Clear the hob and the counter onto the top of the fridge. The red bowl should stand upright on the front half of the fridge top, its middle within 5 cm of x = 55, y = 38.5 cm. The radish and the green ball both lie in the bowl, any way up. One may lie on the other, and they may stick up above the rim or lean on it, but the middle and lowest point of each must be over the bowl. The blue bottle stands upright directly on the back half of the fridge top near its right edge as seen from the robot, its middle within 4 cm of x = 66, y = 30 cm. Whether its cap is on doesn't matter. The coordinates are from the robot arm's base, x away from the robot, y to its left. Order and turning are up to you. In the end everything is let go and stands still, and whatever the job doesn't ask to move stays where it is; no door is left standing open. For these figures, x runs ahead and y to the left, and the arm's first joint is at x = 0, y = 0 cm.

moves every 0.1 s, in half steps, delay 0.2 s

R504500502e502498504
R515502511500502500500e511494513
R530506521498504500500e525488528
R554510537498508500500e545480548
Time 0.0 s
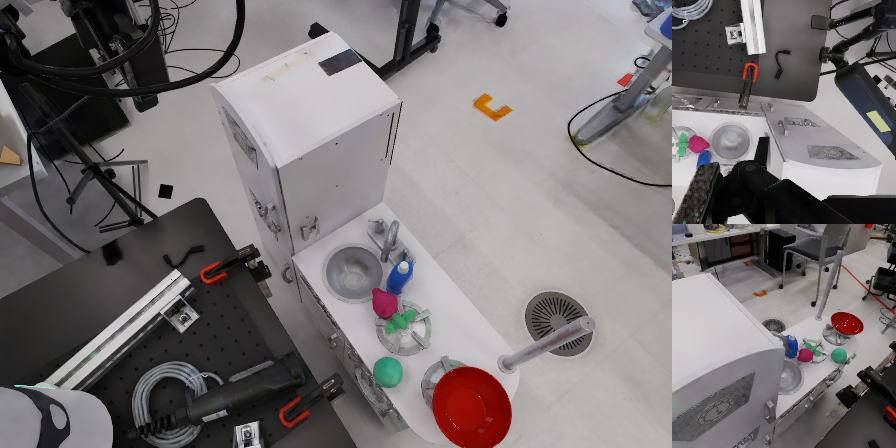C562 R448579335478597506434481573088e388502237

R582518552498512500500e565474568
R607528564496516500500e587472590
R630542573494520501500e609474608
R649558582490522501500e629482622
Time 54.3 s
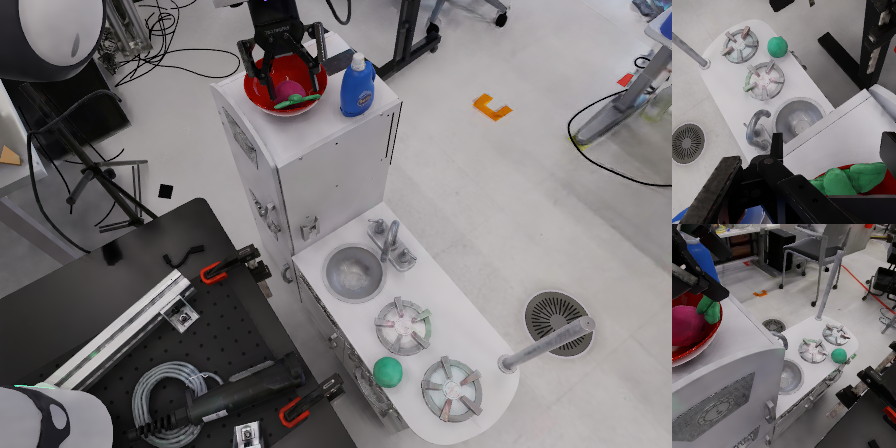C562 R486638385519579442403523499071e437539320

R512540420519534508500
R515542424519532508500
R517544430519532506500
R520548434517532506500
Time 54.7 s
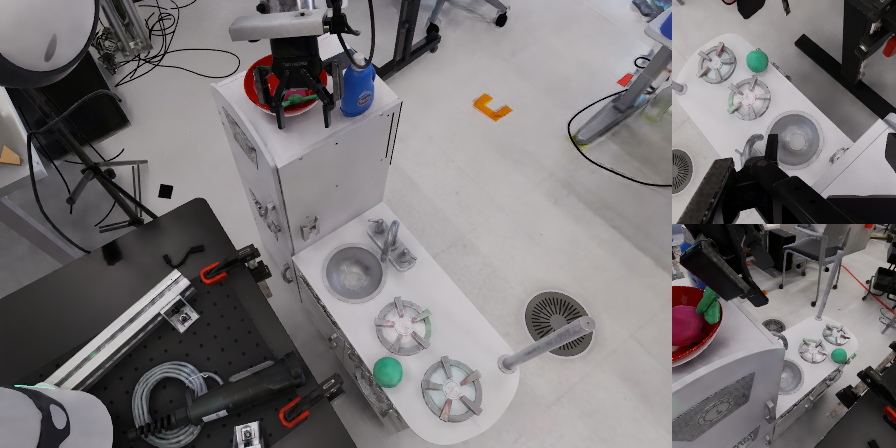C562 R490644372507582443403519516076e442533313

R522550438517530504500
R522550442517530504500
R525552445518530502500
R525554447518530502500
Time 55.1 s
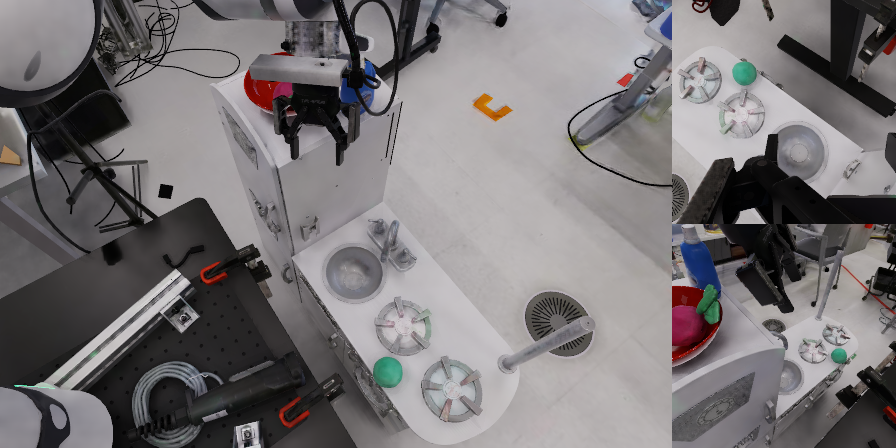C562 R495652360498585447406517531076e446530308

R525552451518530502500
R527554453518528502504
R530556455516528500500
R532558457516528500500
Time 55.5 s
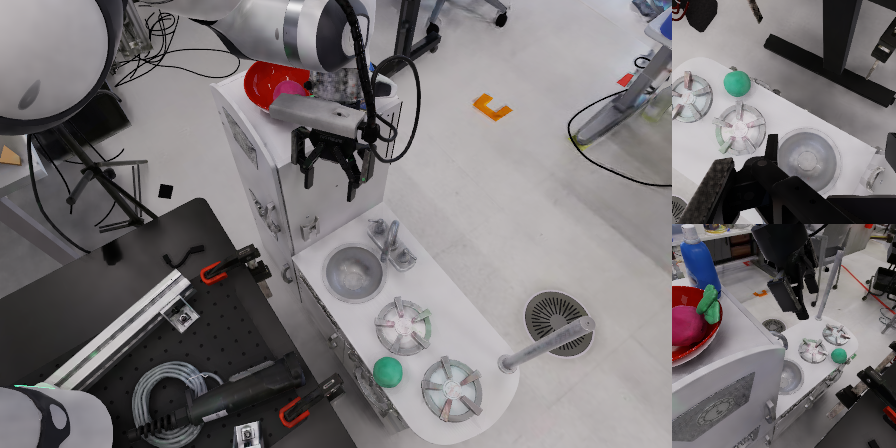C562 R501662349490587453412514545077e451530304

R532562461516528500500
R534568462516528500500
R537572464516528500500
R541574466516528498500
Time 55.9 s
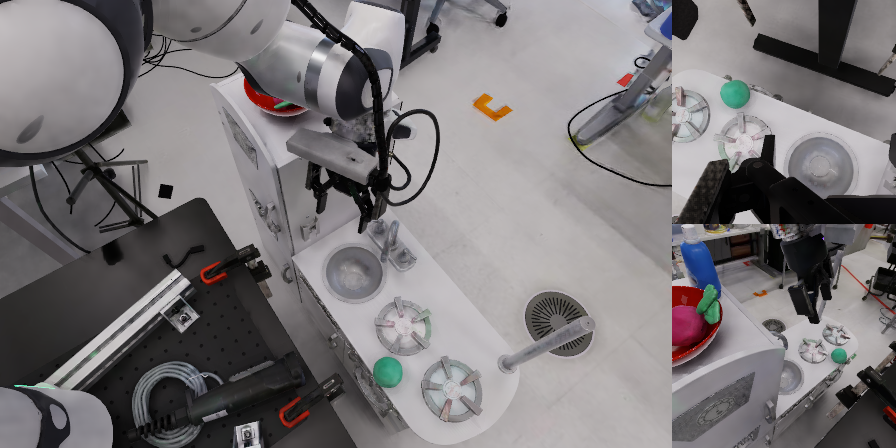C562 R505670339484589458418512556081e455531301

R543576466516528498500
R543574468514528499500
R543576468514526497500
R545578469514526497500
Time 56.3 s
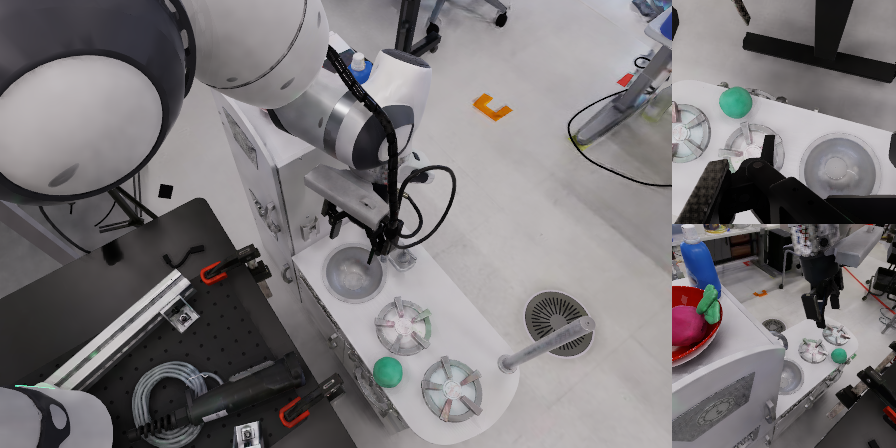C562 R510681331480591464426509566081e461534298

R545578471514526497500
R545578469514526497500
R549578469514528497505
R553578471514526495505
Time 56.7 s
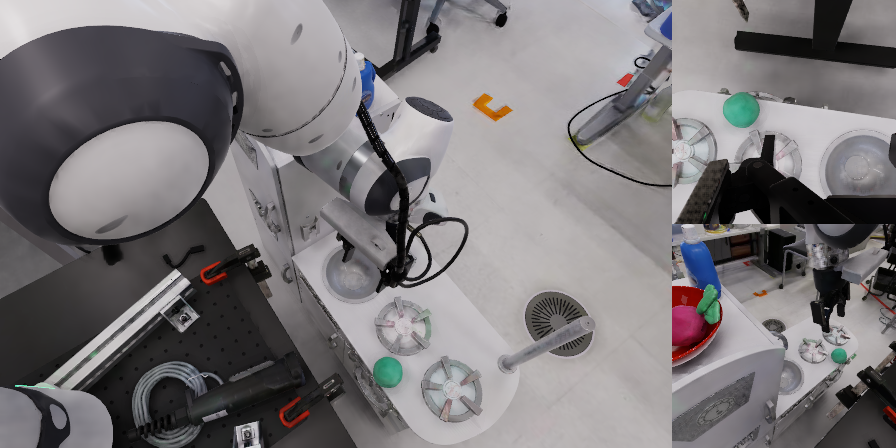C562 R514690324477592469433508574081e466539296

R557578470514526495500
R559580470514526495500
R560580472514526495500
R562584472514524495500
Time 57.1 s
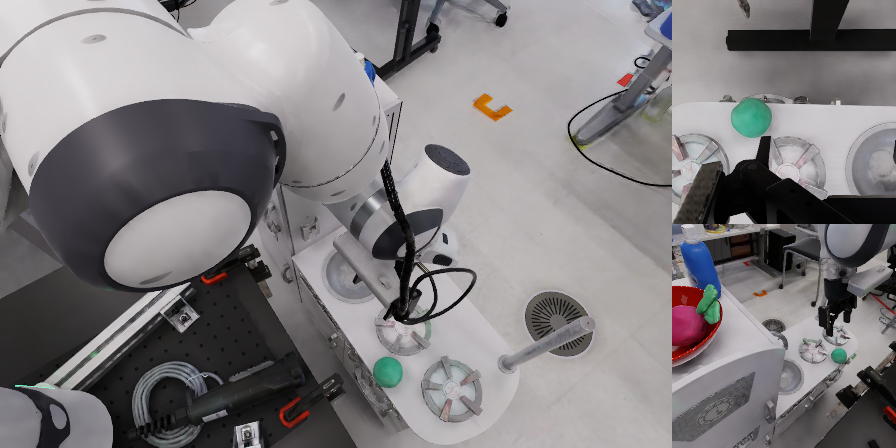C562 R519700315475594476442506582085e472545293

R561586470514524495500
R562586472512522495500
R557588470512518495500
R555592470511516493500
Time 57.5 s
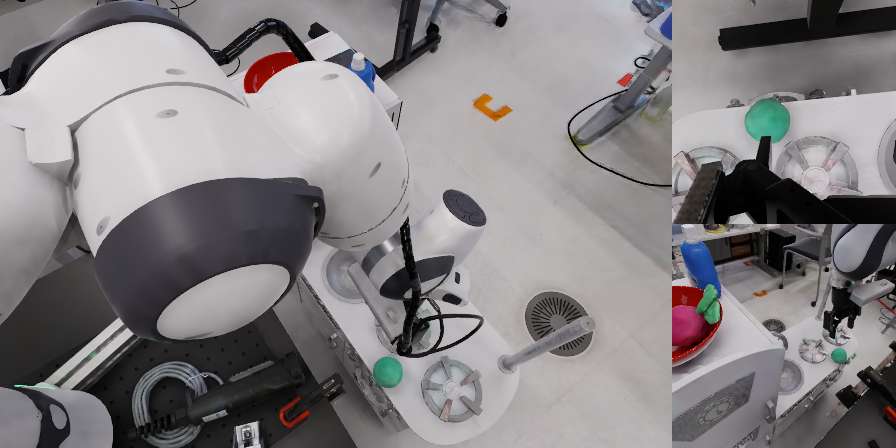C562 R524710307474595482453504588085e478552289

R554590473511514493500
R545570485510508495500
R541564490510506497500
R538556494510502497500
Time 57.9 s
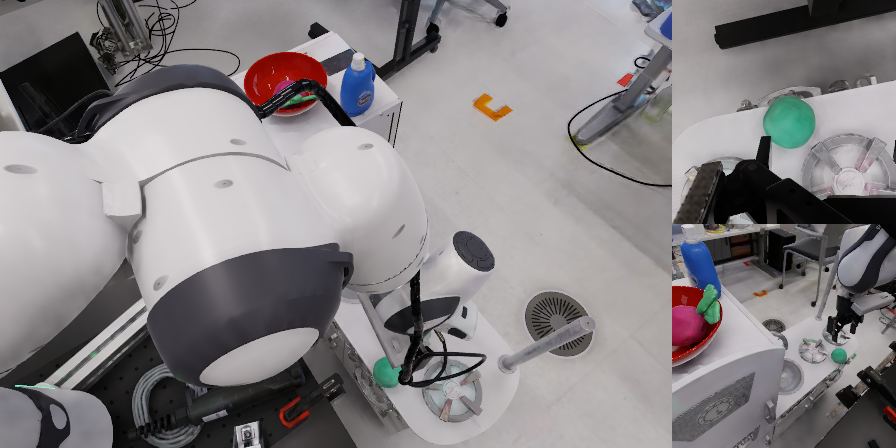C562 R528721300474596486461503592085e482561286

R536552496510502495500
R532550497510502495500
R530546499508502497500
R528540501508500497500
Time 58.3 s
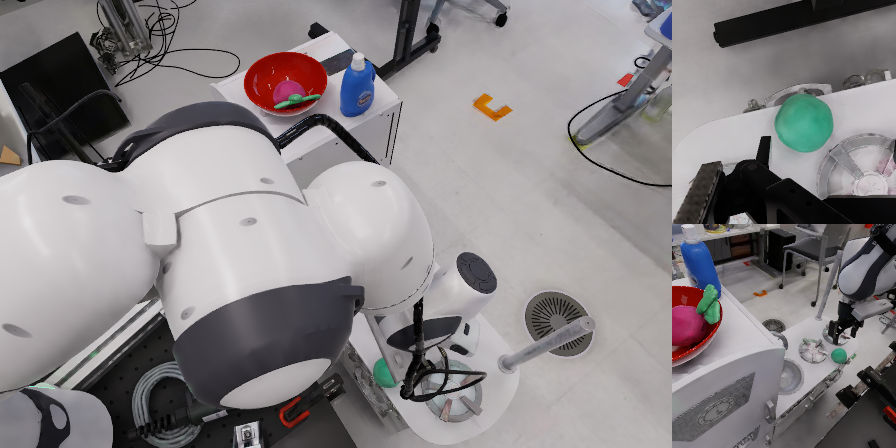C562 R530728297474596487463503593085e484567284

R530534503508500497500
R528532503508500497500
R528530503508500497500
R526530501508500497500
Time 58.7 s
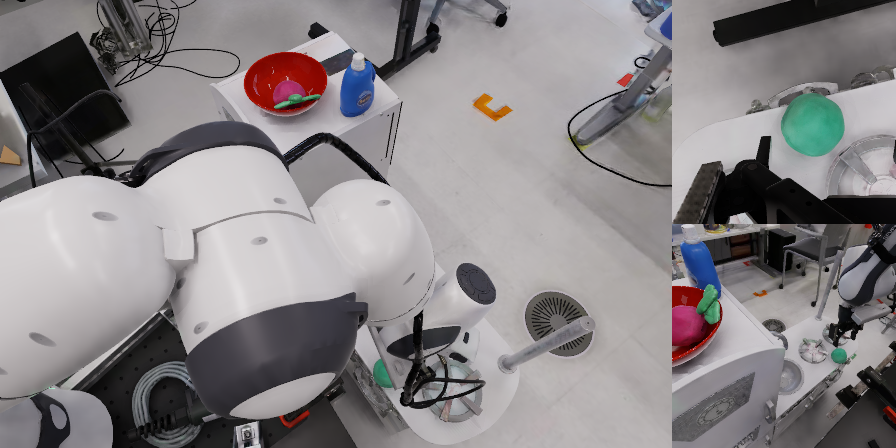C562 R531732295474596487464503593085e485571283

R524526504508498497500
R523522506508498497500
R523518508508498497500
R523514510508498497500
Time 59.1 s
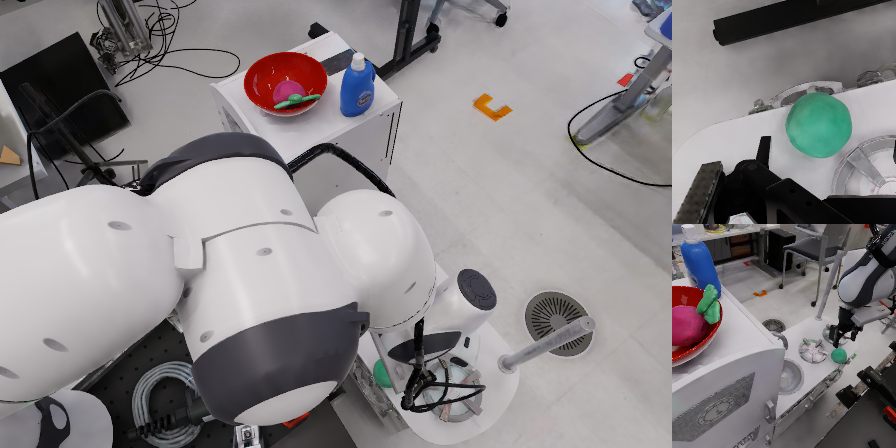C562 R531734294474596488464503593085e486573282

R523512510508500497500
R519512508506500497500
R513510505
R504508504
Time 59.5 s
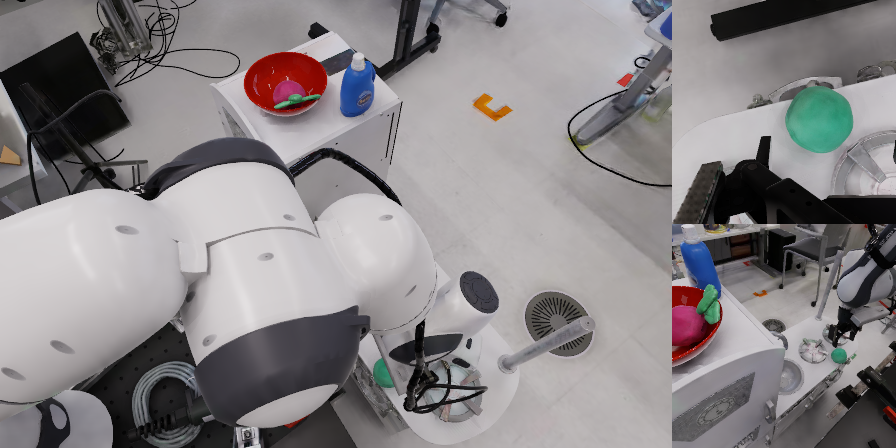C562 R533735294475596490464501593085e486575282

R500504504
hold
R498496504
R498496502
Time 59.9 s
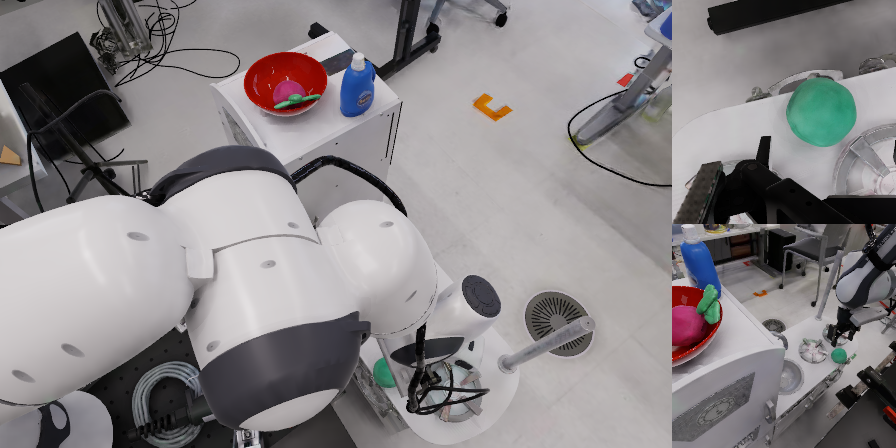C562 R534737294476596490464500593085e486576281

R498496502
R496496500
R496496500
R498496500
R498496498
R498496498
R489522495
R483544494
R481558490
R483566492
R489562493
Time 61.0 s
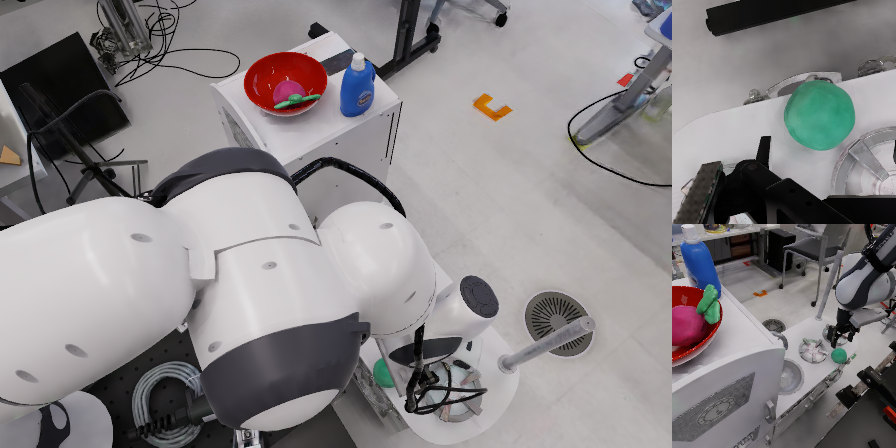C562 R532739294475596490464500593085e486578281

R498554496
R502546498
R504538500
R504534500
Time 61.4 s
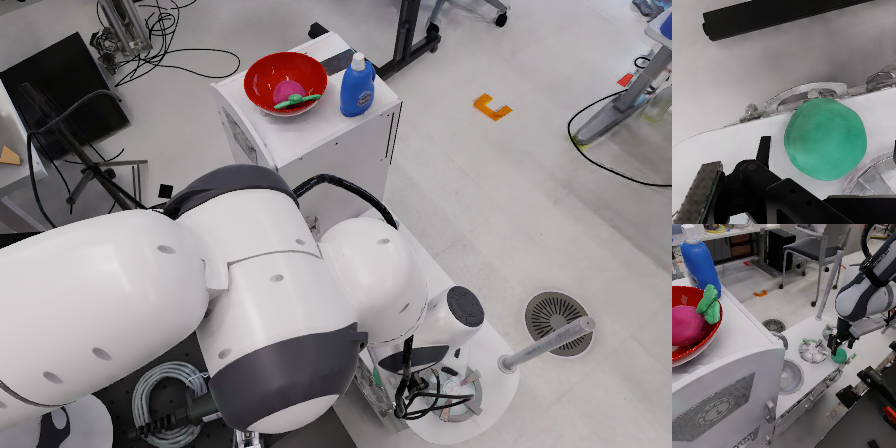C562 R529745293475596490464500593085e486583281

R504532500
R504530500
R502530500
R504526502
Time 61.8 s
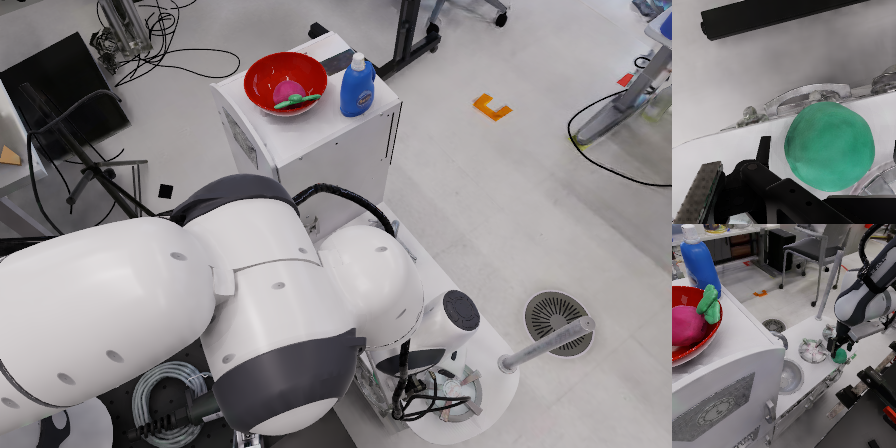C562 R529749293475596490464500593085e486587281

R504520502
R506516501
R506514501
R506512501502500498460
